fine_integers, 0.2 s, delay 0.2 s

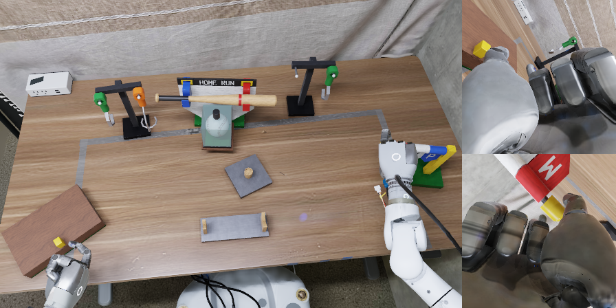R 551 -437 153, 57 -51 -64, -66 17 -73, 41, tips -53 -135 240, -48 -185 240, -21 -138 141, 0 -139 138, 20 -145 131. L 371 458 137, 84 51 -16, 53 -83 15, 37, tips -54 137 236, -52 183 236, -21 140 139, 0 142 135, 20 148 127. Camera 115 69 1030, 47 -6 -88, -13 -99 0
55122,-43730,15259,-14627,22259,-12005,4060,-5267,-13466,24041,-4848,-18463,24043,-2061,-13773,14087,31,-13908,13788,2004,-14501,13069,37144,45809,13737,-20869,-7615,-18501,3749,-5385,13735,23589,-5178,18348,23603,-2054,13988,13948,25,14174,13546,1951,14776,12713

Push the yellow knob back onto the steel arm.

51787,-40741,20903,-14578,22284,-12060,4504,-5267,-13467,24041,-4847,-18461,24043,-2061,-13774,14087,32,-13906,13790,2004,-14502,13069,37146,45807,13744,-20866,-7614,-18497,3957,-5380,13769,23582,-5157,18291,23593,-2057,13995,13939,25,14174,13545,1951,14777,12712
